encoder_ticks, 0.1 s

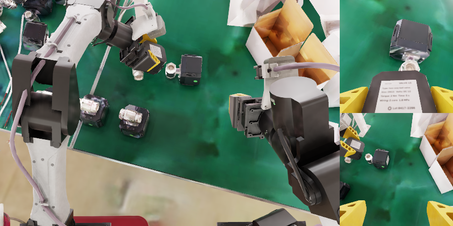R joints 22 49 63 -57 12 11, 239 -170 293, 75 9 -65, 11 -99 -1, 59. L joints -10 133 109 -56 47 65, 455 26 96, 0 -74 -68, -98 -13 14, 62. Camera -11 4 864, 36 -2 -93, -1 -100 2
2294,2601,2768,1405,2184,2170,59,1931,3561,3292,1413,2584,2782,62

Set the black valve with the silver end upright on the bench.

2626,2432,2490,1637,2479,2504,58,1928,3523,3294,1402,2628,2516,45
